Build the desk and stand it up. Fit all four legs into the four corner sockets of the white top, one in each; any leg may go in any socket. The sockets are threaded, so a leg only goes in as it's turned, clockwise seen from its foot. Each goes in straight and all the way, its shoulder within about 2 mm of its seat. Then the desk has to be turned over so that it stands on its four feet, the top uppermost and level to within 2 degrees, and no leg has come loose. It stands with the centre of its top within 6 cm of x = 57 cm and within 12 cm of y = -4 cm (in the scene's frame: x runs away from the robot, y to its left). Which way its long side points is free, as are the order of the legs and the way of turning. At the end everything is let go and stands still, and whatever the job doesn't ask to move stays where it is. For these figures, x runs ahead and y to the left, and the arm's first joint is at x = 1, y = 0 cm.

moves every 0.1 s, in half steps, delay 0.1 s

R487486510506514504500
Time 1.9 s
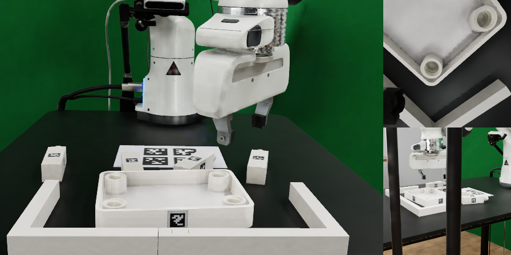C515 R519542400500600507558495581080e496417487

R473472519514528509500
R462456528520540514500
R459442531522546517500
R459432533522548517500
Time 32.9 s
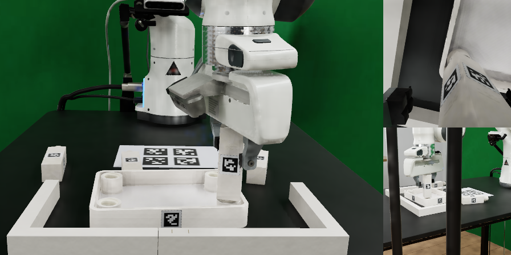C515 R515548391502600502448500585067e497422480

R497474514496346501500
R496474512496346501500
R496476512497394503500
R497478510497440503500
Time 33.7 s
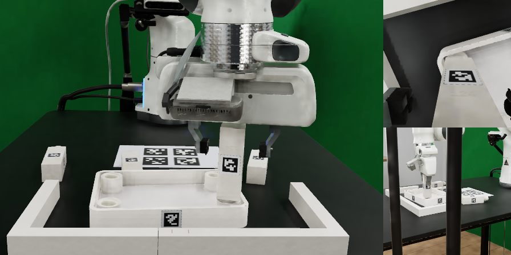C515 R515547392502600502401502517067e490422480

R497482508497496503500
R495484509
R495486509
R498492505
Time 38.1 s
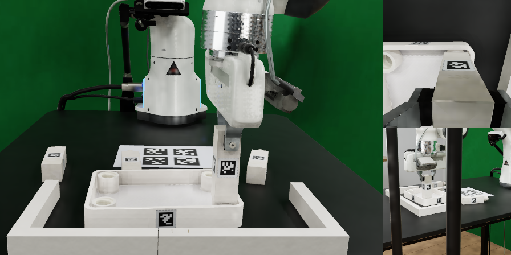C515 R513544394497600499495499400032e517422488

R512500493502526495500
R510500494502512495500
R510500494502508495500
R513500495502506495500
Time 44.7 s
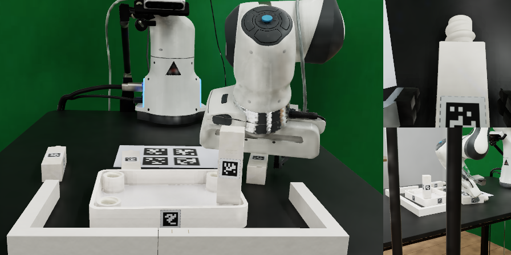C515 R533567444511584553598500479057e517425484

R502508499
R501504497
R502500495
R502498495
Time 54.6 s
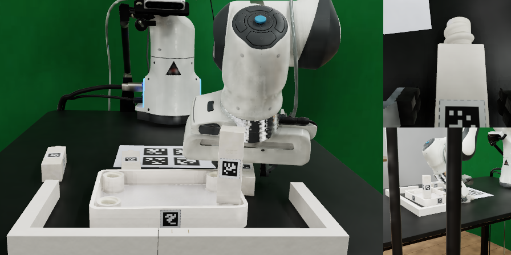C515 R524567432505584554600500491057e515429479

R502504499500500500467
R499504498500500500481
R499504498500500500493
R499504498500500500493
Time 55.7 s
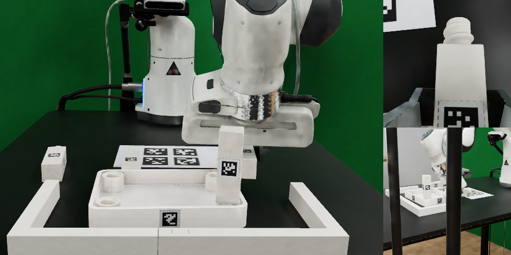C515 R523556426505589546600497495031e512423484

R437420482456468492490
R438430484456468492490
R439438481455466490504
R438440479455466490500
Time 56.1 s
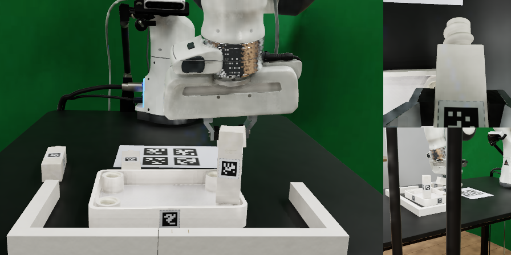C515 R515547420506597524599492510031e506414492

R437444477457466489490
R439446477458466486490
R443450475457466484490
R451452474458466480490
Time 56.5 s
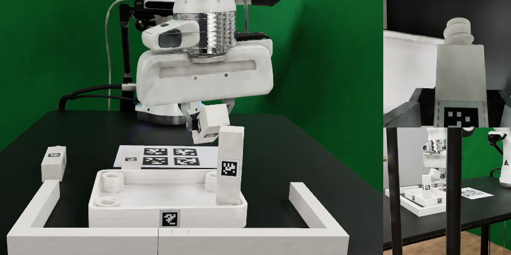C515 R505543414509600502595491529031e501411496

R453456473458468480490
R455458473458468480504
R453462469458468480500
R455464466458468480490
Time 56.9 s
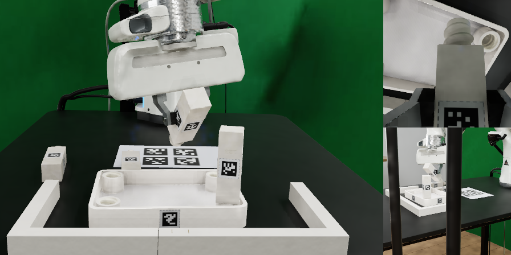C515 R497540409520596483589489545031e496410497

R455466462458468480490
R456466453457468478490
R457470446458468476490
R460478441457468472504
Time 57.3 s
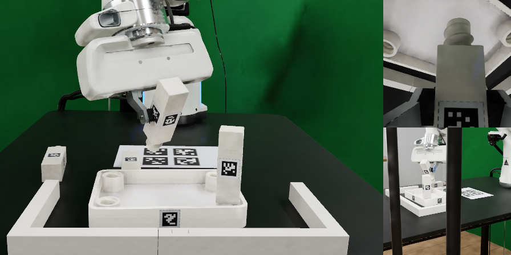C515 R489538405533589468580492560031e490410496

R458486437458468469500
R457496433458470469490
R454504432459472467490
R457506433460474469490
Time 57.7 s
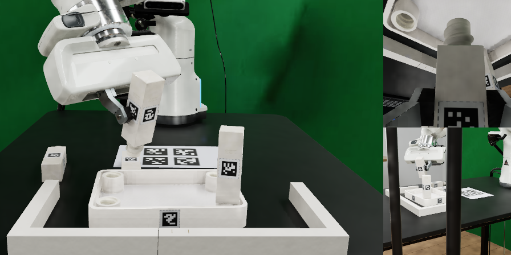C515 R482538399550575458569495572031e482413492

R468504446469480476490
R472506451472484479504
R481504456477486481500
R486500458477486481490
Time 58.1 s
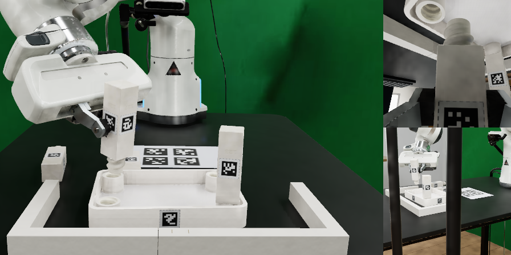C515 R476541394562564454562497579031e476418487

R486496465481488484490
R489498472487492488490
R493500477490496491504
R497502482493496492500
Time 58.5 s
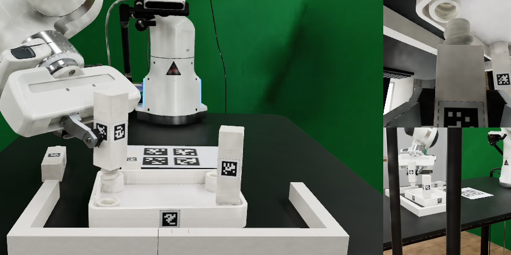C515 R474544392566558453559499581031e472422483

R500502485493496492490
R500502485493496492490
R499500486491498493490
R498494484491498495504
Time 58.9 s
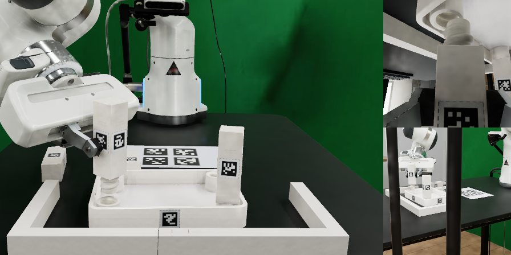C515 R475547391567558453558499582031e472423481

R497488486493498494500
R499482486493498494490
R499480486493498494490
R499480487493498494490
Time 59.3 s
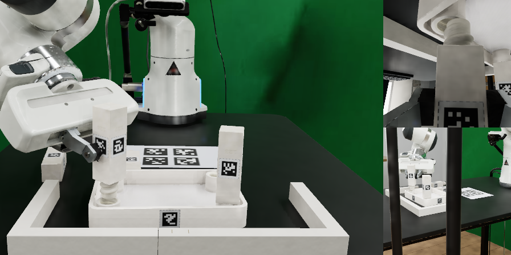C515 R474547391567557453558499582031e471424481

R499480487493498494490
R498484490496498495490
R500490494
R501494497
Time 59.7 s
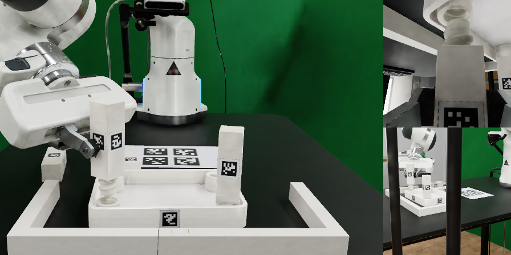C515 R474545389568555452558500582031e470424481

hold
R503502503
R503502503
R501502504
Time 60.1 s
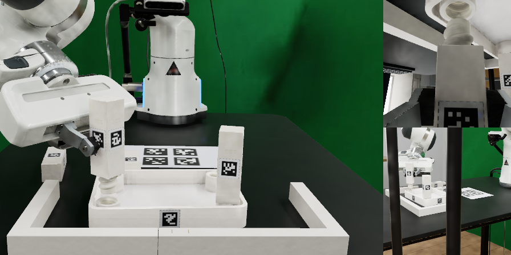C515 R474545389569554452558500582031e470424481

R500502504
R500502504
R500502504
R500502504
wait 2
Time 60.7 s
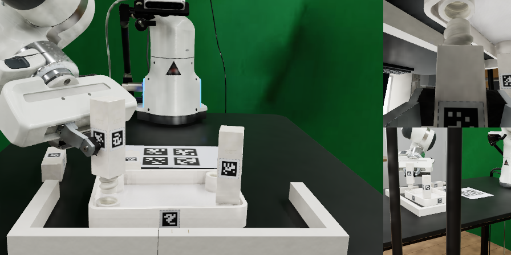C515 R475545389569554452557500582031e470424481

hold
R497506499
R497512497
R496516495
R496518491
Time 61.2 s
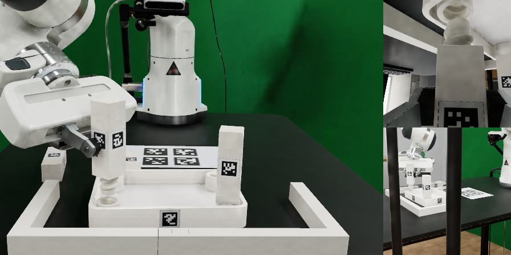C515 R475546390569554453557499582031e470425481

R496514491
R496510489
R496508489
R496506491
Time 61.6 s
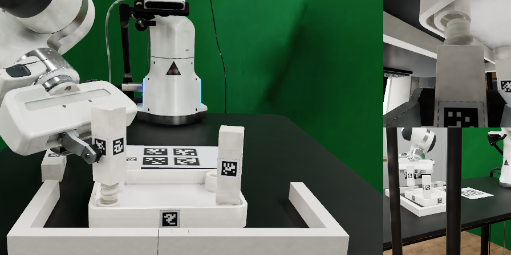C515 R475548390569555453557499582031e470426480

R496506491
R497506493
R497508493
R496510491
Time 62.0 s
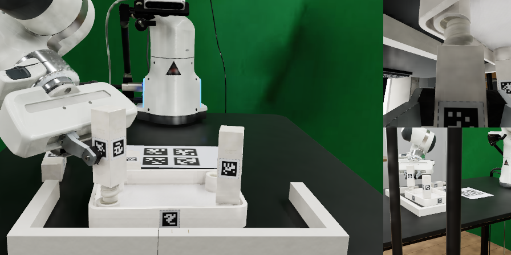C515 R475548390570554453557499582031e469426480

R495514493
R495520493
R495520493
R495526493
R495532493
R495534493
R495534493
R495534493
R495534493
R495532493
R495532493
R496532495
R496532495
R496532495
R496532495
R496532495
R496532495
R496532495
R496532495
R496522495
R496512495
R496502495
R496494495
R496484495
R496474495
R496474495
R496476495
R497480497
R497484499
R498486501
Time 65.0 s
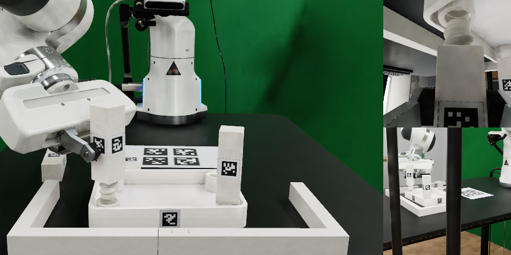C515 R474547389569554453556500583031e470425480

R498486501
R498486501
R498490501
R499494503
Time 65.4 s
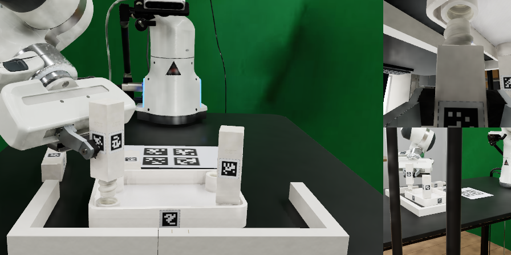C515 R474545389569554452557500582031e470425481

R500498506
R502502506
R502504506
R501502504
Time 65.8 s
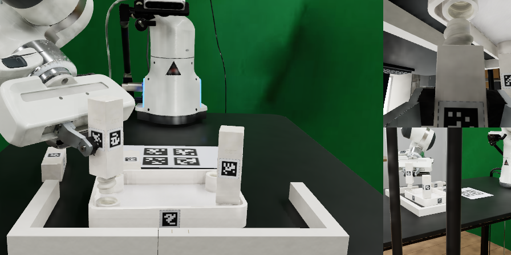C515 R474545389569555452557500582031e470424481

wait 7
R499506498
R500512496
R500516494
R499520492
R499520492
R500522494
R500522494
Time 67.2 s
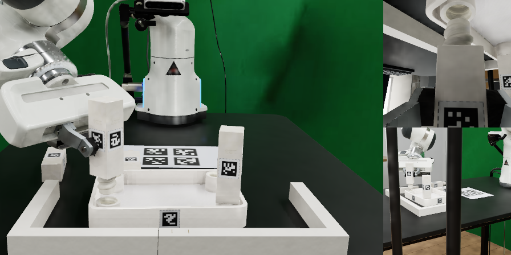C515 R474545389569555453557499582031e470424481

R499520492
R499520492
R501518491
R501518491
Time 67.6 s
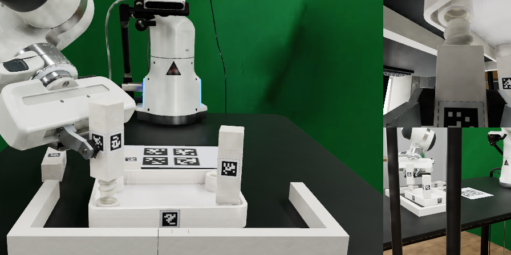C515 R474546390569555453557499582031e470425481

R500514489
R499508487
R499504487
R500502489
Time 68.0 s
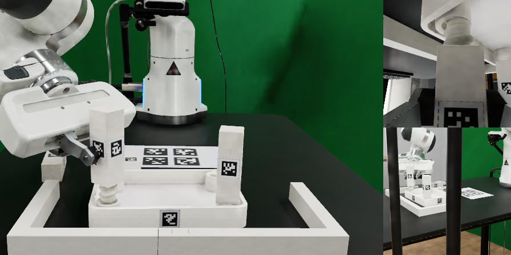C515 R474548390569555453557498582031e469426480

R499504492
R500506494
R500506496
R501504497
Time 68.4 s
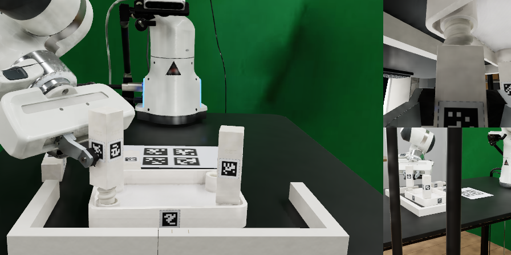C515 R474549389569555453556499583031e469427479

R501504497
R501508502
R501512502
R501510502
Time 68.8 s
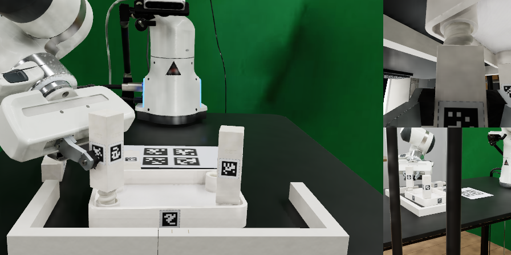C515 R474550389569555454556499583031e469427479

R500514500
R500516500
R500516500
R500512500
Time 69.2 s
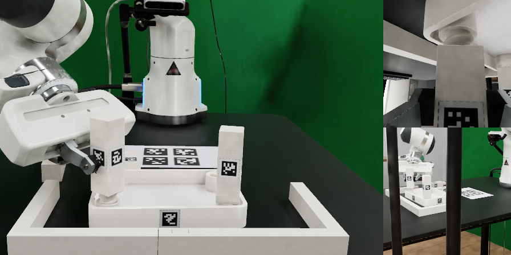C515 R474551389569555454556500583031e469428478

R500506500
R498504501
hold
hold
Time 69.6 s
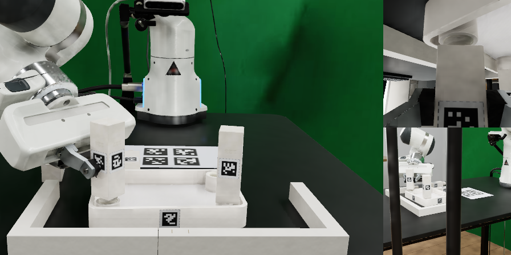C515 R474552389569555453556499583031e469429477

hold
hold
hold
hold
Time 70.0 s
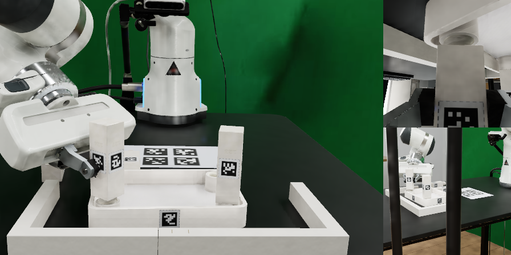C515 R474552389569555452557500582031e468429477

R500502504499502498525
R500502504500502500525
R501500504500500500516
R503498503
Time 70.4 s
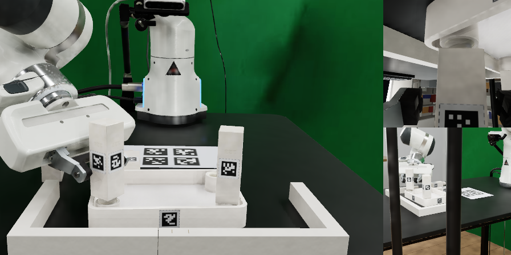C515 R474553389569554452558500582055e468429477

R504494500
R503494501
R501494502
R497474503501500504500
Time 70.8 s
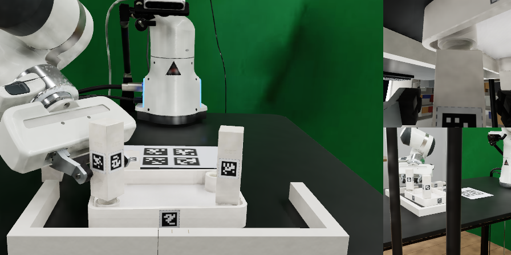C515 R474553389569554452557500582055e468428478

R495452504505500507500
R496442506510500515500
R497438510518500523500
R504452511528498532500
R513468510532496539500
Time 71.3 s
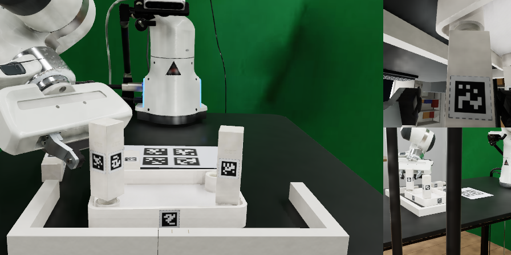C515 R472547388563562453559502581055e471425480

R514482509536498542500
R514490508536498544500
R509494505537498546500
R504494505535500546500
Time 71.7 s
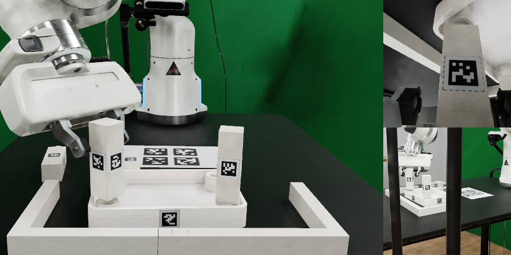C515 R474545389547581466557501582055e479421482

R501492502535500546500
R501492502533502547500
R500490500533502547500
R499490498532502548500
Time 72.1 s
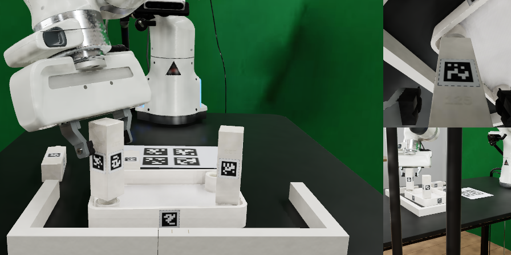C515 R474545389527595483557499582055e487420482

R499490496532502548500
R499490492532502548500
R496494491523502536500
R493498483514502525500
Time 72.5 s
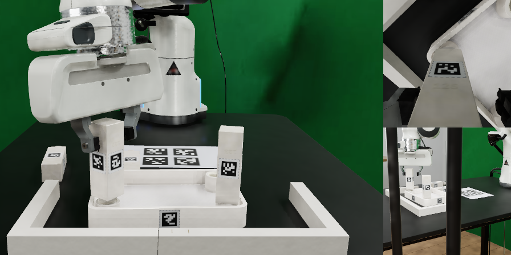C515 R476544391507600496557499582055e495420482

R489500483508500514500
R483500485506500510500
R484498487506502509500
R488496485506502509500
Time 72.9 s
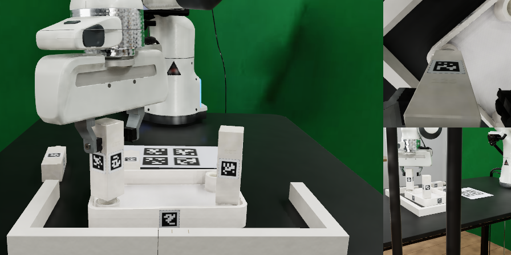C515 R475544390503600498557500582055e497421481

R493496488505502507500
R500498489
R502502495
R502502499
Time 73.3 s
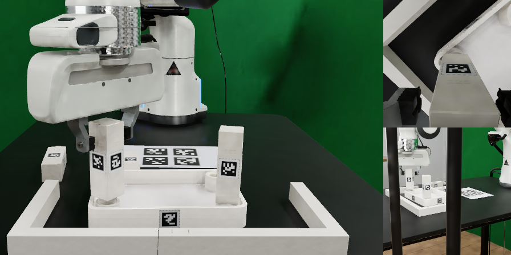C515 R474544388501600500558500582055e498422481

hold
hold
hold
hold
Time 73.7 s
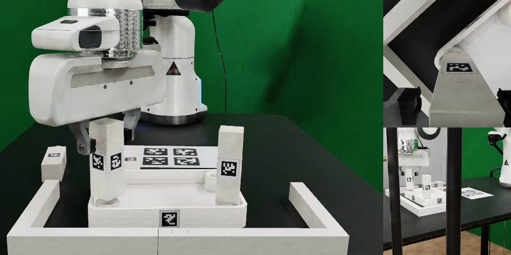C515 R474544388500600500558500582055e498423480

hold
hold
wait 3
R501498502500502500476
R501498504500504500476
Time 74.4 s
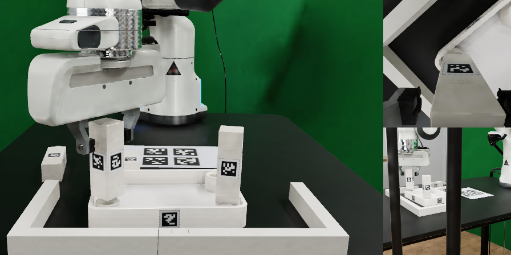C515 R474544388500600500558500582043e498423480

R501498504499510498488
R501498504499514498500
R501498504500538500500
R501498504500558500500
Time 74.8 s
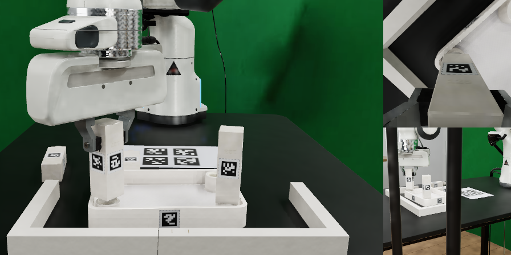C515 R474544388500600500564500577032e499423480

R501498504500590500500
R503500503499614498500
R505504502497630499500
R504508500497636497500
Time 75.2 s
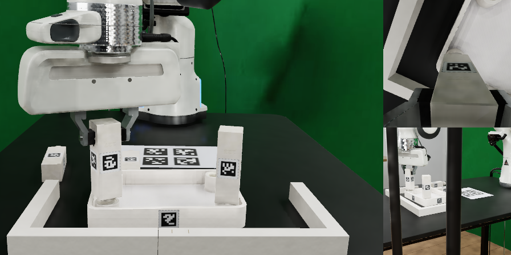C515 R474542389499600501594501534032e502423481

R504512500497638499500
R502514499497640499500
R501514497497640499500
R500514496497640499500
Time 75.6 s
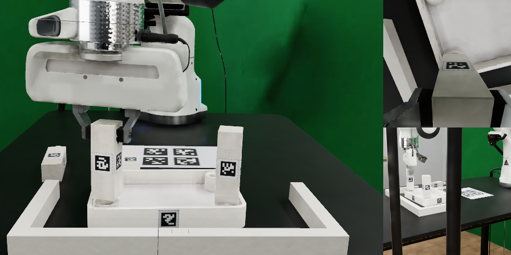C515 R474542389499600501593501462032e507424481

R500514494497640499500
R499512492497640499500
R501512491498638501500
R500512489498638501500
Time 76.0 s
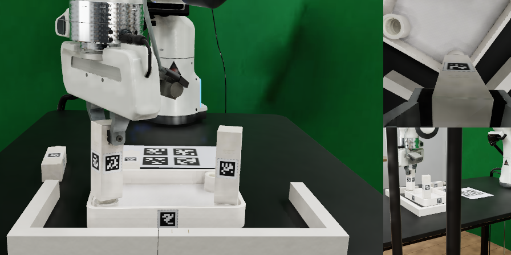C515 R474542390500600501543501410032e512425481

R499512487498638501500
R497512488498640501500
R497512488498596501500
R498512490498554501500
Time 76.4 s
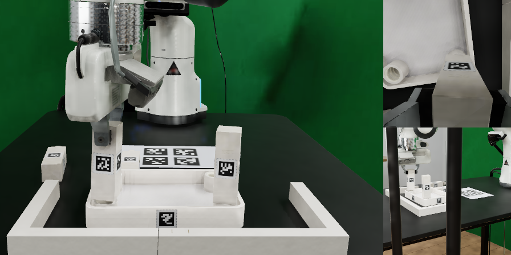C515 R474542390499600501476501403032e516428481

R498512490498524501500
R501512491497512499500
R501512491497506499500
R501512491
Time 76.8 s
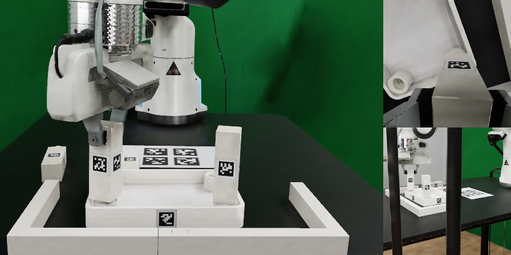C515 R474542390499600501467501406032e518429480

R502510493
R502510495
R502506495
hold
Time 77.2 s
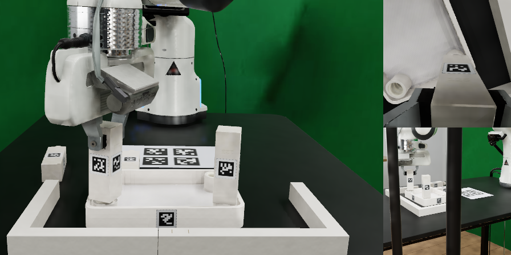C515 R474544389499600501465500406032e519431479

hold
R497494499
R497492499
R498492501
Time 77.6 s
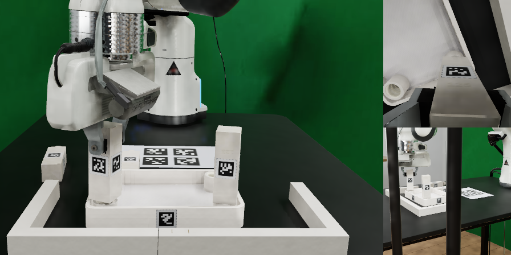C515 R474545389499600501466500406032e520432479

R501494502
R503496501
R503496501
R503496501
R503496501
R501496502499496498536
